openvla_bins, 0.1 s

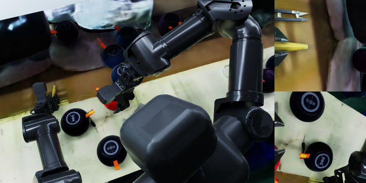R -98 58 907, -43 57 70, -63 -75 22, 42. L -421 27 1140, -10 -37 92, 99 -11 7, 17. Camera 1020, 0 -50 -87

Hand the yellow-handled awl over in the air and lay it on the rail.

122 129 129 132 123 120 100 128 128 128 128 128 128 0
